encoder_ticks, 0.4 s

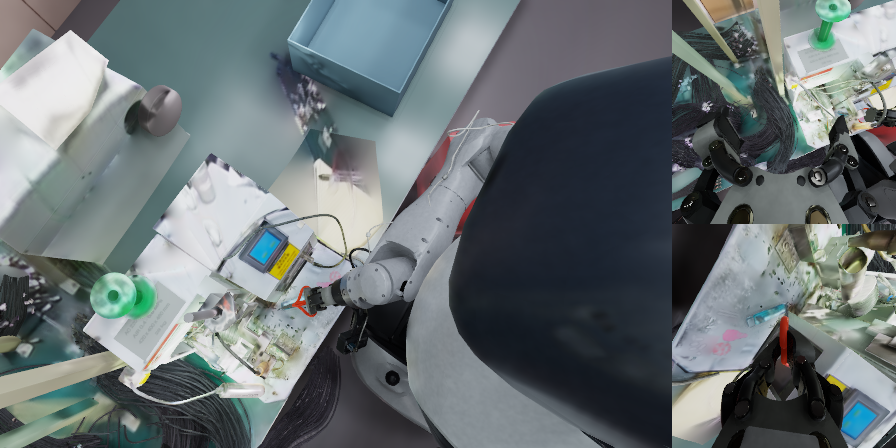R joints -57 -73 7 -108 -115 -40 55, 268 122 93, 45 47 -76, 53 55 65, 8. L joints 101 -53 -145 -120 11 -32 -80, 357 450 373, 76 -30 -57, -38 -92 -1, 121. Camera 227 76 975, 9 -15 -98, -86 -51 0
1403,1222,2133,817,737,1588,2677,8,3195,1445,402,682,2178,1679,1137,121

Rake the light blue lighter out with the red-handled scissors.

1404,1224,2130,818,743,1584,2677,0,3195,1445,402,682,2178,1679,1137,121
